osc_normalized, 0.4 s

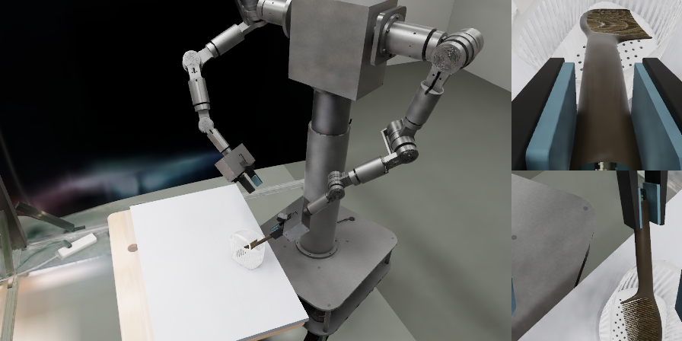R 325 -97 278, -13 72 -68, 95 29 12, 50. L 353 34 148, 41 -57 -71, -83 -56 -2, 16. Base. Camera 1239 757 1201, -61 -56 -56, -68 73 0

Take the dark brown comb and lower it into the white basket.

[0.000, 0.000, 0.000, 0.000, 0.000, 0.000, -0.22, -0.007, 0.007, -0.018, 0.006, 0.006, 0.001, -0.20, 0.000, 0.000, 0.000]
